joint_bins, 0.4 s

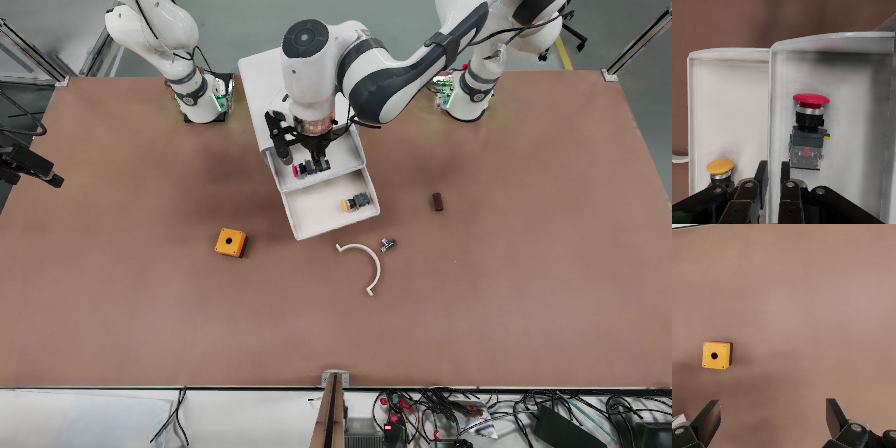R joints -4 -3 0 -95 2 98 1, 568 -557 462, 7 1 -100, -9 -100 -2, 85. L joints -32 31 -29 -77 14 106 10, 430 -32 295, 0 -5 -100, -94 -35 2, 11. Camera 826 28 938, -33 -2 -94, 0 100 -2

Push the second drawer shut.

128 128 128 128 128 128 128 255 136 137 132 140 128 125 143 0
